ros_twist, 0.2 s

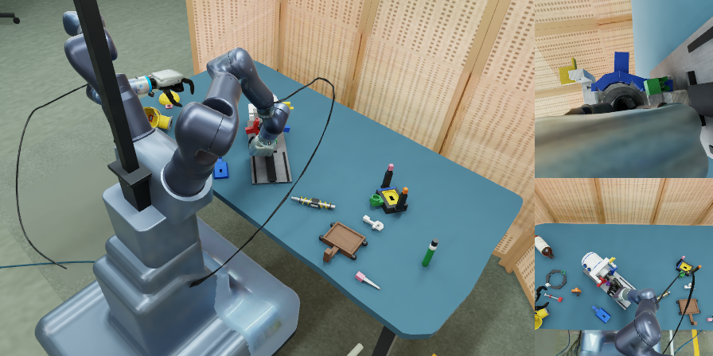R 447 62 91, 88 46 -8, -14 11 -98, 27, tips -10 92 118, -27 115 147, -30 77 98, -43 78 81, -58 81 72. L 339 373 128, 37 -45 -82, 93 13 35, 58, tips -2 83 129, 14 129 150, 17 78 90, 32 83 76, 51 85 69. Camera -399 -758 994, 52 50 -69, 70 -71 1

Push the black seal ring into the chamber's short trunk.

right_twist: {linear: {x: 0.006, y: 0.007, z: -0.002}, angular: {x: 0.00, y: 0.00, z: 0.00}}
right_gripper: {position: 0.019}
right_thumb: {thumb_x: 0.000, thumb_y: 0.000, thumb_z: 0.000}
right_index: {index_x: 0.000, index_y: 0.000, index_z: 0.000}
right_middle: {middle_x: 0.000, middle_y: 0.000, middle_z: 0.000}
right_ring: {ring_x: 0.000, ring_y: 0.000, ring_z: 0.000}
right_little: {little_x: 0.000, little_y: 0.000, little_z: 0.000}
left_twist: {linear: {x: 0.000, y: 0.000, z: 0.000}, angular: {x: 0.00, y: 0.00, z: 0.00}}
left_gripper: {position: 0.060}
left_thumb: {thumb_x: 0.000, thumb_y: 0.000, thumb_z: 0.000}
left_index: {index_x: 0.000, index_y: 0.000, index_z: 0.000}
left_middle: {middle_x: 0.000, middle_y: 0.000, middle_z: 0.000}
left_ring: {ring_x: 0.000, ring_y: 0.000, ring_z: 0.000}
left_little: {little_x: 0.000, little_y: 0.000, little_z: 0.000}
